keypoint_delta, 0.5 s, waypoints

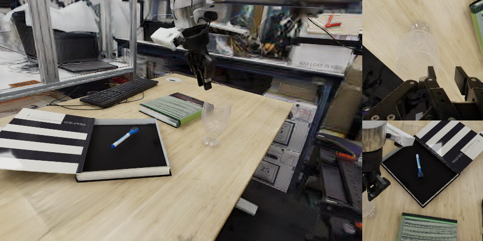R 86 176 651, 33 94 14, -41 1 91, 32. Camera 359, 4 42 91, 99 -10 0

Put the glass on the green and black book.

R533519514494502498506501493
